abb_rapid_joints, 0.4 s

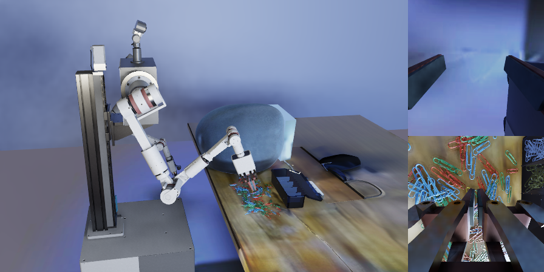R joints 115 -79 -78 -105 18 111 -84, 540 -377 21, 37 11 -92, 91 -21 35, 4. L joints -51 -81 103 -105 8 48 -20, 284 431 -336, 30 0 -95, 1 -100 0, 78. Torso joints 476. Base. Camera 24 -1959 873, 17 92 -34, 98 -18 0
T_ROB_R: MoveAbsJ [115.4,-79.1,-78.0,-105.4,17.6,111.4,-84.2], vmax, fine, tool0;
T_ROB_R: g_MoveTo 4.0;
T_ROB_L: MoveAbsJ [-50.8,-80.8,102.5,-104.6,7.7,47.7,-20.0], vmax, fine, tool0;
T_ROB_L: g_MoveTo 78.2;
Set_torso [476.4];
Set_base [0.0,0.0,0.0];

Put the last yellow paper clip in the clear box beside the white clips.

T_ROB_R: MoveAbsJ [114.9,-79.2,-78.4,-106.2,16.1,111.1,-80.1], vmax, fine, tool0;
T_ROB_R: g_MoveTo 3.2;
